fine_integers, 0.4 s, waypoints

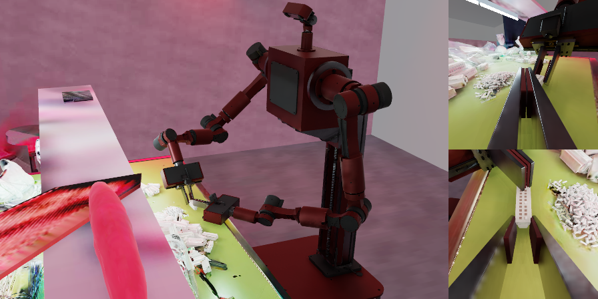R 470 -31 18, -9 64 -76, 99 13 0, 16. L 459 29 33, 69 -73 2, -73 -69 0, 1. Camera 952 1673 878, -33 -88 -34, -94 35 0
47032,-3064,1762,-16743,-19166,-6122,1564,45909,2917,3334,17172,-7443,17592,69

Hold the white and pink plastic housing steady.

47019,-3060,1750,-16724,-19184,-6119,339,46062,2853,3899,17256,-7419,17485,570
